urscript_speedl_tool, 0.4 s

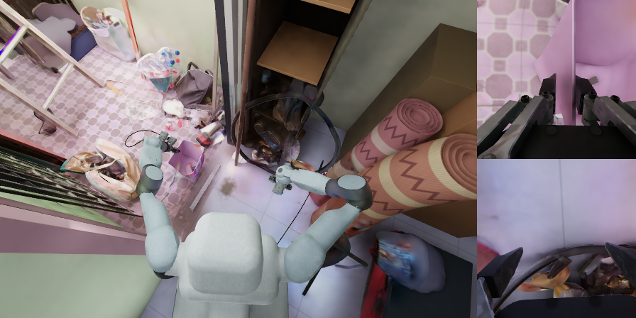R 252 1321 414, 6 99 14, -89 -1 46, 101. L -429 1347 673, 23 92 32, 90 -8 -43, 19. Camera 1499, 0 91 41, 100 1 0

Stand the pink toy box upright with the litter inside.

speedl(in_tool([0.000, 0.000, 0.000, 0.00, 0.00, 0.00]), a=5) # right
rq_move(1) # right
speedl(in_tool([0.000, 0.000, 0.000, 0.00, 0.00, 0.00]), a=5) # left
rq_move(255) # left
